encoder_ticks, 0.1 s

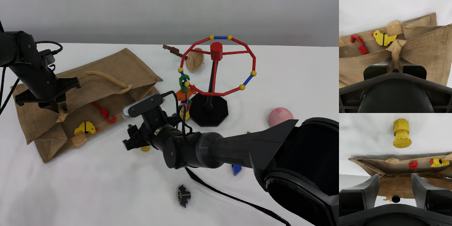R joints 45 129 -69 39 -19 -25, 364 96 87, 63 48 -62, -57 82 5, 51. L joints -1 114 -77 -1 51 -20, 393 303 117, 8 -3 -100, -35 93 -5, 12. Camera 4 1 698, 54 4 -84, 3 -100 -2
2563,3521,1261,2492,1830,1766,51,2040,3346,1168,2039,2634,1825,12

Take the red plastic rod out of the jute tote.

2551,3564,1177,2178,1919,2043,50,2040,3346,1168,2039,2634,1825,0
